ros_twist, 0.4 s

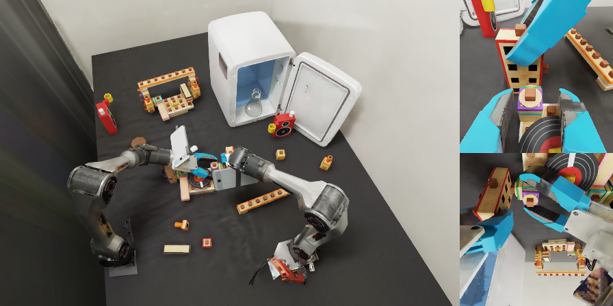R 344 -83 106, 49 7 -87, -14 99 0, 41. L 310 -16 69, 10 -86 -49, -99 -13 3, 59. Camera -191 -45 1030, 51 -3 -86, -3 -100 1

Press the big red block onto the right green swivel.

right_twist: {linear: {x: 0.000, y: 0.000, z: 0.001}, angular: {x: 0.00, y: 0.00, z: 0.00}}
right_gripper: {position: 0.000}
left_twist: {linear: {x: 0.001, y: -0.004, z: -0.002}, angular: {x: 0.01, y: 0.00, z: 0.01}}
left_gripper: {position: 0.059}
